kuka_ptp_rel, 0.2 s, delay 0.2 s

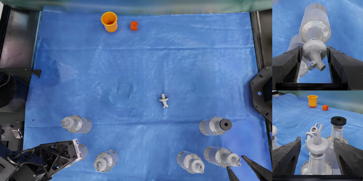R joints 71 28 19 -59 113 143, -208 -232 165, 83 56 0, 56 -83 0, 42. L joints -39 -8 24 0 72 30, -193 221 163, 1 0 -100, -36 93 0, 31. Camera -142 5 680, 24 4 -97, 1 -100 -4

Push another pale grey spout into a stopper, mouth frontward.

R: GRIP(43.2)
L: PTP_REL {A1 -0.19, A2 -0.09, A3 0.11, A4 0.36, A5 -0.07, A6 -8.11}
L: GRIP(0.0)
